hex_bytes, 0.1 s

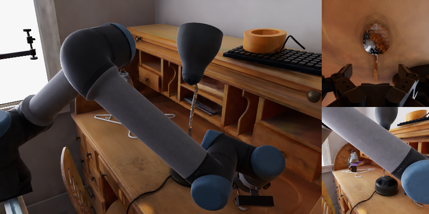R 253 592 684, 2 79 61, -100 0 3, 85. Camera 622, 0 41 91, 100 0 0

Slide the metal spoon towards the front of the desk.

800800800800800800003
